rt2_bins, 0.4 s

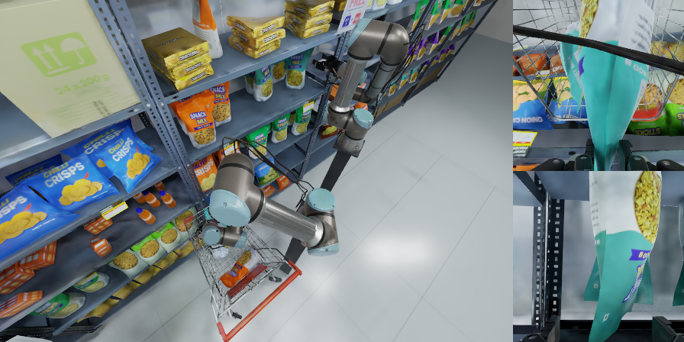R 399 -539 218, 96 -27 0, 27 96 -3, 87. L 472 552 -254, 50 -31 -81, 46 89 -5, 26. Camera 5 788 844, 32 -50 -81, -84 -54 0

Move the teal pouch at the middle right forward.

0 128 128 128 128 128 128 0 144 134 53 121 133 131 255
